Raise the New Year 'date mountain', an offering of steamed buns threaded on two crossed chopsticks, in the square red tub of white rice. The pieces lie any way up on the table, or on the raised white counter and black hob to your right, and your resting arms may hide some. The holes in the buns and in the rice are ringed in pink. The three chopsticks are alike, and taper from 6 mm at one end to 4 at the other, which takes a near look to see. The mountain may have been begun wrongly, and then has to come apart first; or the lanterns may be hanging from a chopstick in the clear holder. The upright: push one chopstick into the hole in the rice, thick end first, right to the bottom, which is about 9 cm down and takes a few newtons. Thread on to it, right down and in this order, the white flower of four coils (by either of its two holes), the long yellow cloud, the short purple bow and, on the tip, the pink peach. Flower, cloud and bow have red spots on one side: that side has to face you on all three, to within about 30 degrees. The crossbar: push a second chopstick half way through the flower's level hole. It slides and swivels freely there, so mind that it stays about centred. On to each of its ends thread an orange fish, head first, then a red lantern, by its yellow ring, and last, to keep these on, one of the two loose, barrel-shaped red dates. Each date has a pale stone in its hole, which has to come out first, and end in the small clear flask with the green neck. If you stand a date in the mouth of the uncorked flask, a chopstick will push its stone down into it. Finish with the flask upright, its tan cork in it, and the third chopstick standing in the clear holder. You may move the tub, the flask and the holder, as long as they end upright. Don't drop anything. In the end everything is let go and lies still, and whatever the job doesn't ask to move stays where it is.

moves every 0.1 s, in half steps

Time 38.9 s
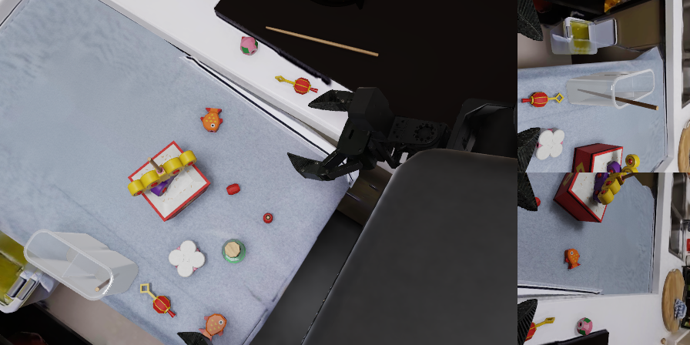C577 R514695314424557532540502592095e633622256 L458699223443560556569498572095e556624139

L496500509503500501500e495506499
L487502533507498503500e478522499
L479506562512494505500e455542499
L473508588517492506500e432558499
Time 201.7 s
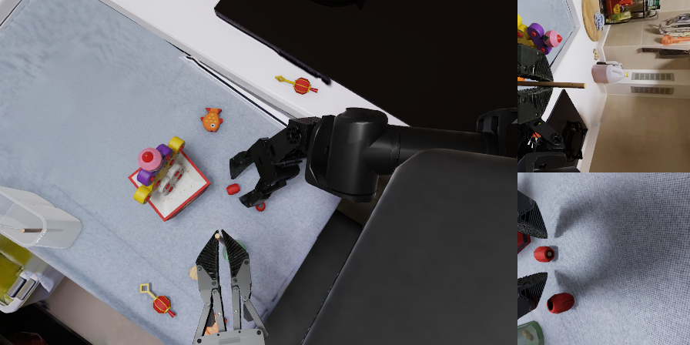C577 R489731293447582480535500406042e600651287 L490652265488517598599500512005e534623125

R496506500
hold
hold
hold
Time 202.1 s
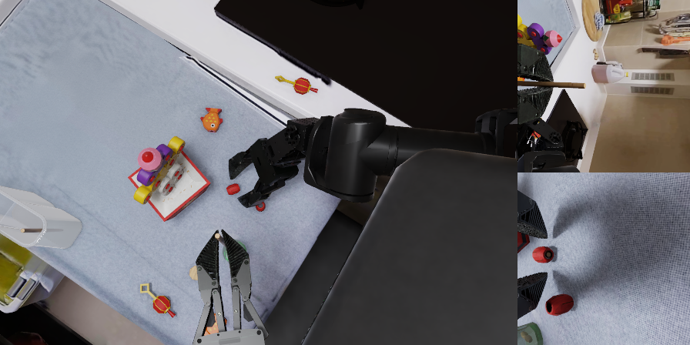C577 R488732293447582480535500406042e600651287 L490652265488517598599500512005e534623125

R498500501499500503460
R500500500499500503460
R504502502500502500468
R504502500499502498482
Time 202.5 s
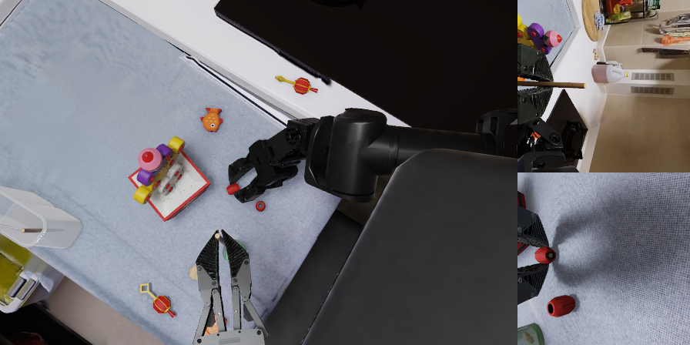C577 R488731293445581480535500406019e600651287 L490652265488517598599500512005e534623125

R504502500499502498482
R504502500499500498482
R503502501
R503502501
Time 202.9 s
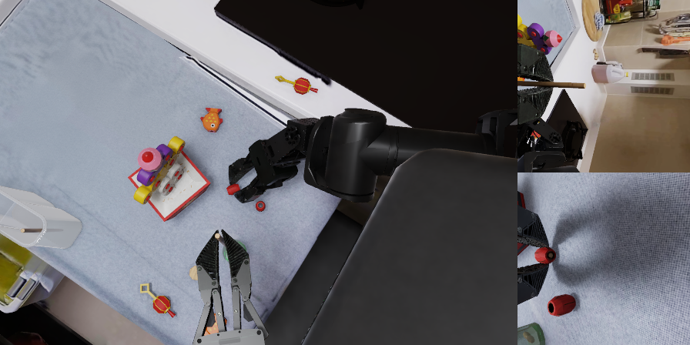C577 R488731293446581480535500406019e600651287 L490652265488517598599500512005e534623125

R504502502
R504502502
R504488502
R504472502
R501456502504500502490
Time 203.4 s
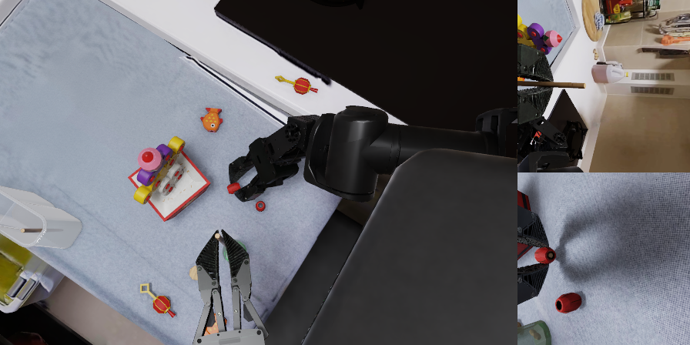C577 R488728293446582480534500406019e601651287 L490652265488517598599500512005e534623125

R503450501
R511466496511494507490
R516480495522490513490
R538500486535484519490
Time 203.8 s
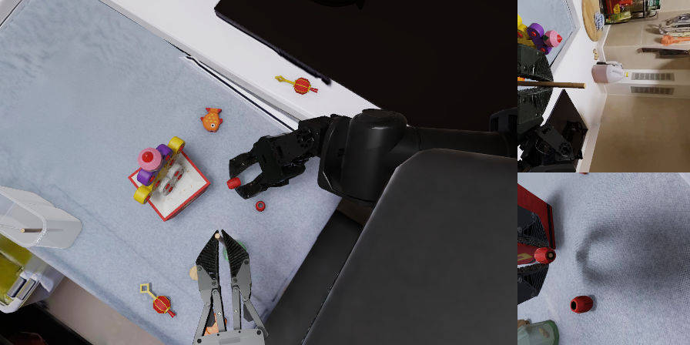C577 R488721294439579489538516409019e607648287 L490652265488517598599500512005e534623125

R546504484546480526490
R561514478554478524490
R563516477557478522490
R561516473556478520490
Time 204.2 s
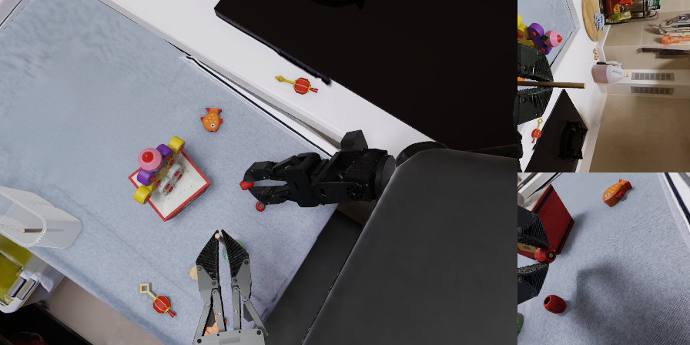C577 R496720293424564510541560431019e621639287 L490652265488517598599500512005e534623125

R556516476558480519490
R550514475560480515490
R545512473562482514490
R540508476564484513490
